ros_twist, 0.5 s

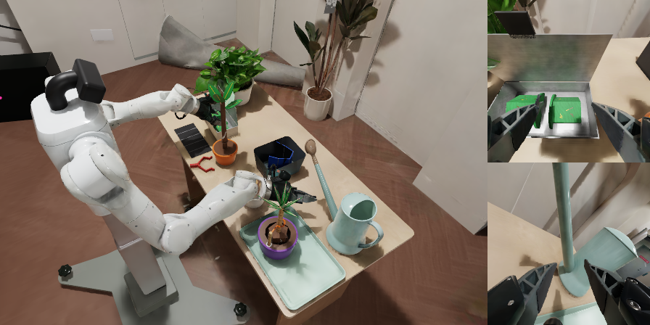R 621 -327 118, 85 -47 -24, -23 -74 64, 44. L 526 266 88, 72 -2 -70, -2 -100 0, 78. Camera 83 -829 1082, 31 59 -74, 89 -46 0

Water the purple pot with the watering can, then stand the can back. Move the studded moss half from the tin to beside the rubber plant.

right_twist: {linear: {x: 0.028, y: -0.011, z: -0.007}, angular: {x: -0.07, y: 0.03, z: 0.01}}
right_gripper: {position: 0.044}
left_twist: {linear: {x: -0.001, y: 0.002, z: 0.000}, angular: {x: 0.01, y: 0.00, z: 0.00}}
left_gripper: {position: 0.078}
